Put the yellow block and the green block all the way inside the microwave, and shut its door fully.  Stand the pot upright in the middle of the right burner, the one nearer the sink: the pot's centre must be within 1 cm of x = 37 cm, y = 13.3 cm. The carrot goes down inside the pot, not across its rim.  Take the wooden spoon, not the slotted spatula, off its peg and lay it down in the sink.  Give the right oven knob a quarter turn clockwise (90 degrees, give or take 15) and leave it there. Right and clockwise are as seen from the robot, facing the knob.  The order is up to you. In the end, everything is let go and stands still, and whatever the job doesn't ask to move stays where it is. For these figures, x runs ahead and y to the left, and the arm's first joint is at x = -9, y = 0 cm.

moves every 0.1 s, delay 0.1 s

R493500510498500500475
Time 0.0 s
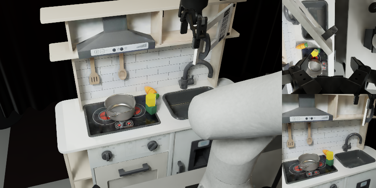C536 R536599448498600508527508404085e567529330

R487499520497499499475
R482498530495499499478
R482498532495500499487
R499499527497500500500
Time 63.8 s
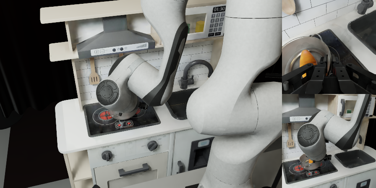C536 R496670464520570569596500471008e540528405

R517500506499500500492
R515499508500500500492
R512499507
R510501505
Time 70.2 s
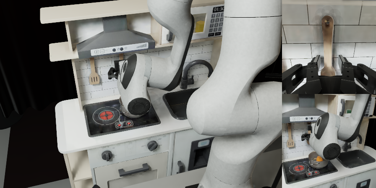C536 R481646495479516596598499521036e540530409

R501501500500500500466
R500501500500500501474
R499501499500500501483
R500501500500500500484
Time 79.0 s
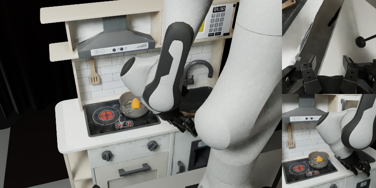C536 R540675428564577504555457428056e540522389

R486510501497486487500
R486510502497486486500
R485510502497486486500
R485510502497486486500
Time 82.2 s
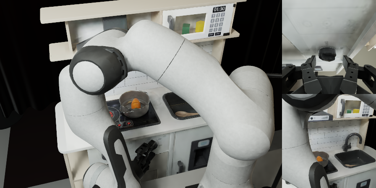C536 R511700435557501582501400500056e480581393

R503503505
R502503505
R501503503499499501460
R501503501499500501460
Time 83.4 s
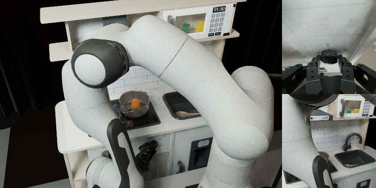C536 R511702437556512582514401505037e483575395

R500500499494499519490
R500500499494500519490
R500500499494500519490
R500500499494500518490
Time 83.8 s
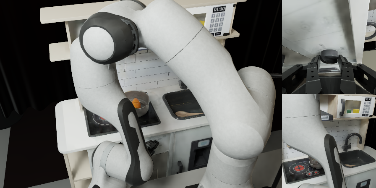C536 R511702437551530581537408511037e488564398

R500500499495499518490
R500500498494499518490
R500500498494499519490
R500500498494500519490
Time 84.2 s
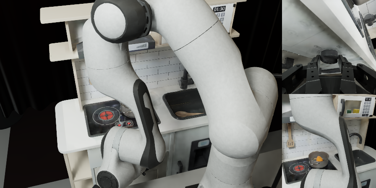C536 R511702437540548578560422518037e496554400

R500500498494500518490
R500500498494499518490
R499500498494499519490
R499500498494499519490
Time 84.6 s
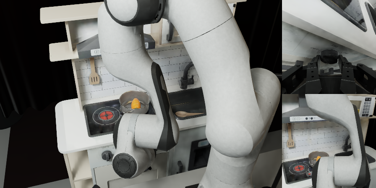C536 R511702437522565573580445523037e505546403

R499500498494499519490
R499500498494499519490
R499500498494500519490
R499500498494500518490
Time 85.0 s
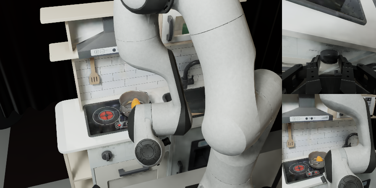C536 R511702437503573568592471527037e512542406

R499500498494499518490
R499500498494499518490
R499500498495499514490
R499500498496499510490
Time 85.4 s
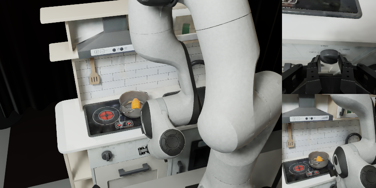C536 R510702436487577563596494528037e518540410

R499500498498499505490
hold
hold
hold
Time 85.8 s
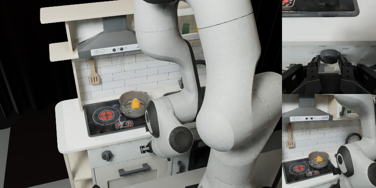C536 R510702436481577561596501528037e520540411

hold
hold
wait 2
R500500498500500500533
R500500498500500500533
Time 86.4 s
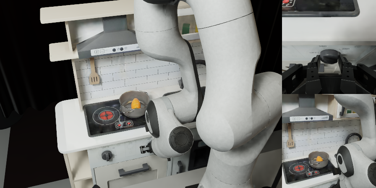C536 R510702436481577561596501528037e520539411

R501492493500500500540
R503485490500502500540
R502477487496507499533
R499475487493512498524
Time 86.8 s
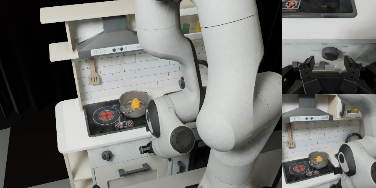C536 R511697432484578560597501525069e524534405

R494475492492514498516
R494479495493515498508
R497487496494512498500
R497490498495508499500
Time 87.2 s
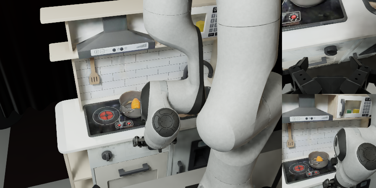C536 R509688429496584554600500506085e531526395

R499495499497504499500
R501498501
R501501501
R501501501
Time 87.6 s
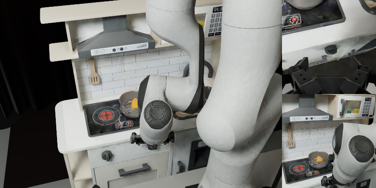C536 R509687428498585552600500504085e533525393

R501501502
R501501502
hold
hold
hold
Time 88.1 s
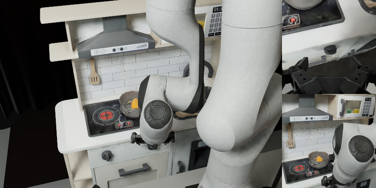C536 R509687429499585552600500503085e533525393

hold
hold
hold
hold
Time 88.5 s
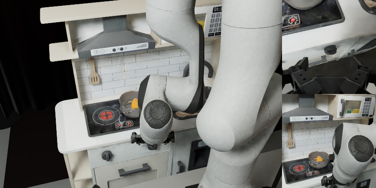C536 R509687429499585552600500503085e533525394

hold
hold
hold
hold
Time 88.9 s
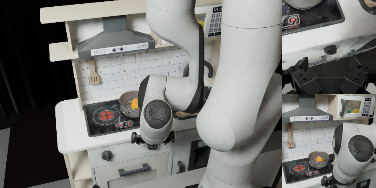C536 R509687429499585552600500503085e533525394

hold
hold
hold
hold
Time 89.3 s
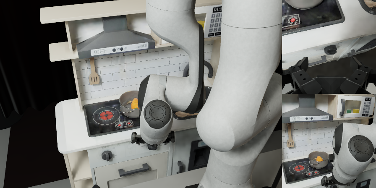C536 R509687429499585552600500503085e533525394

done
